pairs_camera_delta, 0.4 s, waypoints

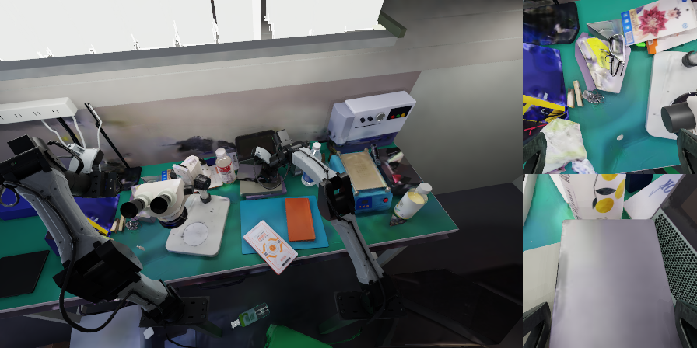R -13 -11 1030, -70 36 62, 16 -76 63, 96. L -459 40 678, -2 16 99, 100 -3 2, 98. Camera 862, -2 -62 -78

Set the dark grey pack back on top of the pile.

R: position x=-1 y=+0 z=+4 rotation rx=+0.5 ry=-0.1 rz=+0.1 grip=+1 | L: position x=+0 y=+0 z=+0 grip=+1
